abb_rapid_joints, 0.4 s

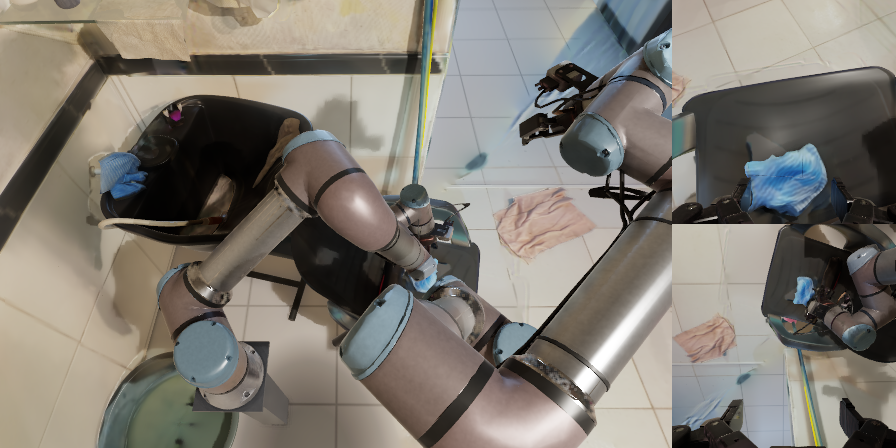R joints 45 -125 111 -93 -71 -41, 373 -368 1119, 45 2 -90, 1 100 2, 88. L joints 31 -33 95 -164 -106 -123, 413 -250 539, -12 -31 -94, -90 44 -2, 73. Camera -189 37 1689, 54 2 -84, 1 -100 -2
T_ROB_R: MoveAbsJ [44.9,-125.5,110.6,-93.4,-71.1,-40.7], vmax, fine, tool0;
T_ROB_R: g_MoveTo 87.6;
T_ROB_L: MoveAbsJ [31.5,-33.4,95.2,-163.6,-105.9,-123.2], vmax, fine, tool0;
T_ROB_L: g_MoveTo 73.2;

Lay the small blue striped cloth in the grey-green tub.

T_ROB_L: MoveAbsJ [30.6,-31.4,93.1,-159.5,-105.3,-106.5], vmax, fine, tool0;
T_ROB_L: g_MoveTo 87.3;
